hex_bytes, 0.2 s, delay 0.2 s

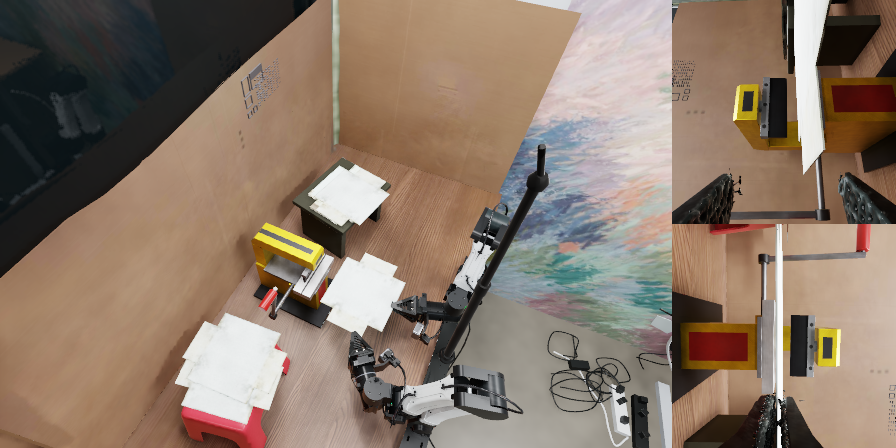R 182 1171 586, -99 0 11, 0 -100 -2, 2. L 57 1158 473, -25 -1 97, -1 100 1, 55. Camera 1367, 0 79 61, 100 0 0

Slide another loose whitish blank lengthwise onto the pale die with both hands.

800800800800800800FFF83381A8D980A82C7FD9E9
